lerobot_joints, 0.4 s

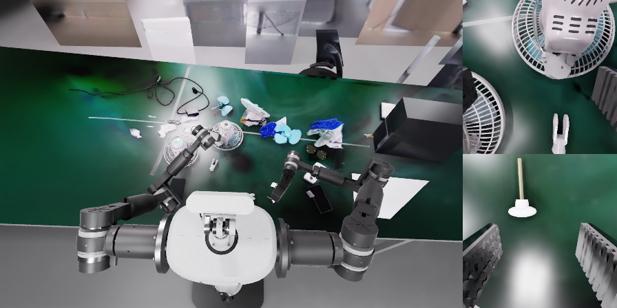R joints -35 57 15 -109 60 94 16, 354 -265 69, 0 1 -100, 82 -57 0, 51. L joints -120 -105 133 -89 6 96 -29, 649 116 175, 49 -11 -86, -27 -96 -3, 80. Camera -164 -32 1336, 52 2 -86, 4 -100 0
{"right_j1.pos": -35.4, "right_j2.pos": 57.4, "right_j3.pos": 15.1, "right_j4.pos": -108.6, "right_j5.pos": 60.5, "right_j6.pos": 93.8, "right_j7.pos": 15.5, "right_grip.pos": 64, "left_j1.pos": -120.2, "left_j2.pos": -105.1, "left_j3.pos": 133.2, "left_j4.pos": -89.1, "left_j5.pos": 6.2, "left_j6.pos": 95.5, "left_j7.pos": -29.1, "left_grip.pos": 100}

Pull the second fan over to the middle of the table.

{"right_j1.pos": -35.4, "right_j2.pos": 57.4, "right_j3.pos": 15.1, "right_j4.pos": -108.6, "right_j5.pos": 60.5, "right_j6.pos": 93.8, "right_j7.pos": 15.5, "right_grip.pos": 65, "left_j1.pos": -126.4, "left_j2.pos": -109.2, "left_j3.pos": 130.3, "left_j4.pos": -74.4, "left_j5.pos": 0.8, "left_j6.pos": 85.9, "left_j7.pos": -22.2, "left_grip.pos": 100}
